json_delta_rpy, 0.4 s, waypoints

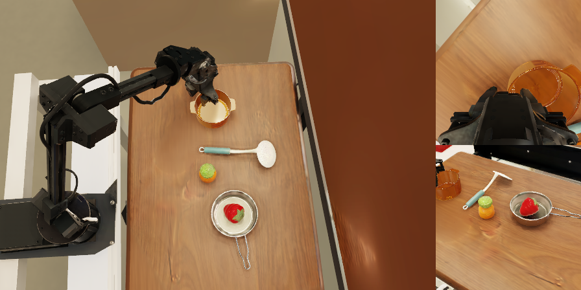R 275 250 40, 0 1 -100, 69 -73 0, 31. Camera 277 -122 829, 3 30 -95, 100 -10 0

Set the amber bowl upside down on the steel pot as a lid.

{"arm": {"position": {"x": -1.4, "y": -1.5, "z": -1.2}, "rotation": {"roll": -0.2, "pitch": 0.0, "yaw": 0.1}, "grip": 0.47}}
